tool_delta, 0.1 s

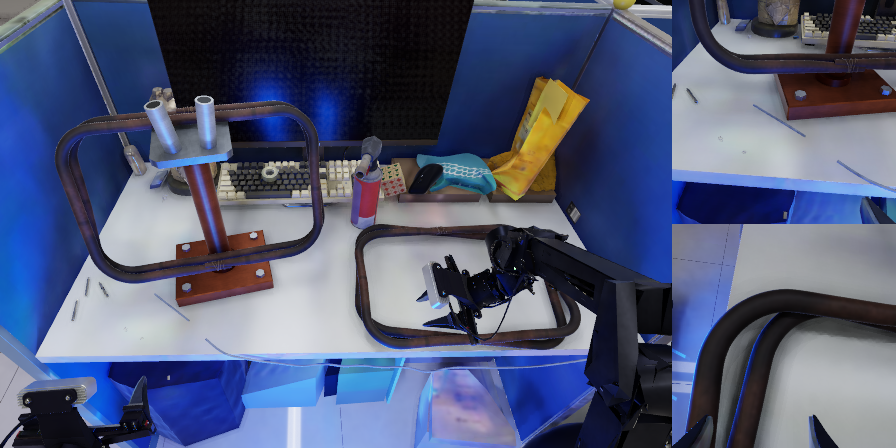R 192 636 396, -72 69 3, -10 -15 98, 44. L -308 581 226, -6 25 97, 100 -5 7, 88. Camera 719, 3 72 70, 100 -4 0

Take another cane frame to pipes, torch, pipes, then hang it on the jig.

R480485484507501506501 L500500500
